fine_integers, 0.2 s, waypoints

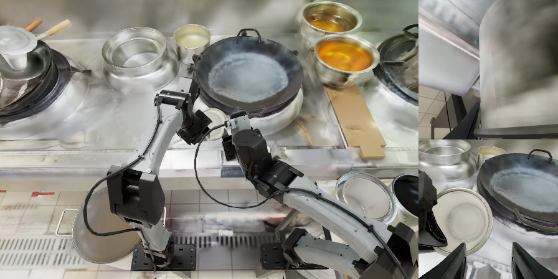R 313 -19 274, 91 23 -34, 28 -95 11, 43. L 342 67 200, 18 -37 -91, 58 -70 41, 12. Camera -111 40 859, 56 2 -83, -1 -100 -3
31292,-1874,27428,-24716,-4519,-17673,4309,34204,6737,20010,25636,8955,682,1182

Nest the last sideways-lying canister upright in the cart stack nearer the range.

31431,-2334,27465,-24867,-4041,-17883,4434,33883,6475,20110,25573,8875,612,0
